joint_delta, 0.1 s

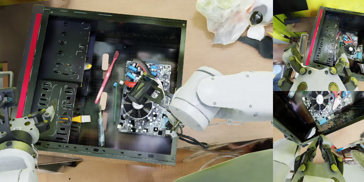R joints -16 -51 9 -115 -23 39 87, 330 -93 214, 8 8 -99, 60 -80 -1, 0. L joints 90 -85 -93 -127 78 -8 -64, 452 237 273, 80 -14 -58, -17 -99 0, 121. Camera 196 47 1079, 25 -8 -96, -29 -96 0

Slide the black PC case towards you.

R594386398573578528503500
